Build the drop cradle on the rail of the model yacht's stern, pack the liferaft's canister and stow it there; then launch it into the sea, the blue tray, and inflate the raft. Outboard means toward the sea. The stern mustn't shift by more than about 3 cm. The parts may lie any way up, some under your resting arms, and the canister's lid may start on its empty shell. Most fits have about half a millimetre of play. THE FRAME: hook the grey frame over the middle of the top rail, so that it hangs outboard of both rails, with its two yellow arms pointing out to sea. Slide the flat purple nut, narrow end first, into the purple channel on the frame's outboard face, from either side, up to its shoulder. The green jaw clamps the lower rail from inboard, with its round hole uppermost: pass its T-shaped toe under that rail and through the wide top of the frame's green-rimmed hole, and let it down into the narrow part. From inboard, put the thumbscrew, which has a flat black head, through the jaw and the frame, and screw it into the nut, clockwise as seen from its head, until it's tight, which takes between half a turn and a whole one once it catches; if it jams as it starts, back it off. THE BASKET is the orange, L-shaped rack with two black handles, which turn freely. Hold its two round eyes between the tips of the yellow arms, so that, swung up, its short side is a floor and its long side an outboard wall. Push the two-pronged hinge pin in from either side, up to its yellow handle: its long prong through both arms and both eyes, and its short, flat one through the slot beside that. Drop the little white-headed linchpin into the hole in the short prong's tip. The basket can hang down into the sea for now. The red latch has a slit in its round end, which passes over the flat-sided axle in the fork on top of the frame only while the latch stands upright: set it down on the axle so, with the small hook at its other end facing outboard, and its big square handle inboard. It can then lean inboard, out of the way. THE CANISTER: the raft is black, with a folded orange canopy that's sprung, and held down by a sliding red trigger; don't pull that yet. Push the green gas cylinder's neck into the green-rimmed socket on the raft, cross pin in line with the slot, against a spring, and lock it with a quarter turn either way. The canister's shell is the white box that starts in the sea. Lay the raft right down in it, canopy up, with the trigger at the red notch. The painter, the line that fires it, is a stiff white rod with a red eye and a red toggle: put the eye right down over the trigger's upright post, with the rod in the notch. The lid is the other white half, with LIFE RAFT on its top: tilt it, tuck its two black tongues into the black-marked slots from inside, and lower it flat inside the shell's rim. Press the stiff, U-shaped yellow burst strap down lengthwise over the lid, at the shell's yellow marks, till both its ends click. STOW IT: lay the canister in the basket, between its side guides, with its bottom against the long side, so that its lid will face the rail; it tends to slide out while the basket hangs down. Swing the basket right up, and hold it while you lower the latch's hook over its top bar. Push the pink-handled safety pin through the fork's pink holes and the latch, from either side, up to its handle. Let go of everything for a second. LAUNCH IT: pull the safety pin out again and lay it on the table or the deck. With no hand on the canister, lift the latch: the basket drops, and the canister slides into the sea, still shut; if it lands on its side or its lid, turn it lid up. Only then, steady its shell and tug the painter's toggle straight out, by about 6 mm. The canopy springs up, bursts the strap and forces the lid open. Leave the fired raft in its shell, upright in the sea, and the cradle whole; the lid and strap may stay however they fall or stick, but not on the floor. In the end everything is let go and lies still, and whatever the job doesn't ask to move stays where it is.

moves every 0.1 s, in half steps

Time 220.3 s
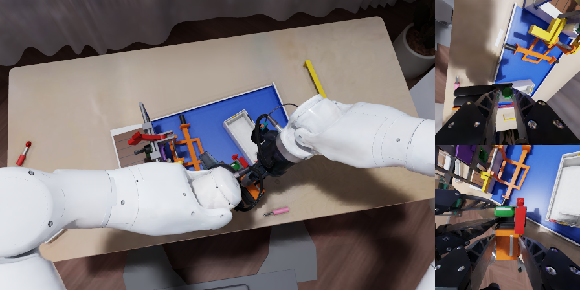C572 R519719297451584477560552560041e592610273 L507719303516591538441478577019e434613262

L500500500479480479490
L500500500479482477490e459524488
L500500502477482476490e459528488
L502500502477480476490
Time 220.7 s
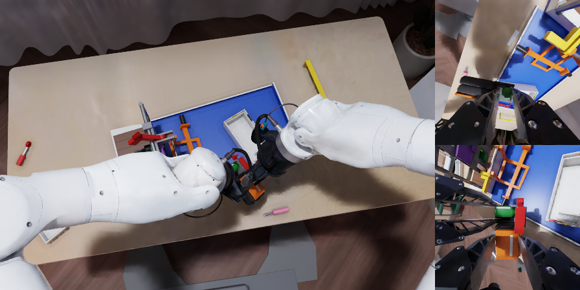C572 R519719297451584477560552560041e592610273 L507719303526593526429500571019e427617260

L502500502477480476490
L502500500477480476490
L500500500479480479490
L500500500479480479490
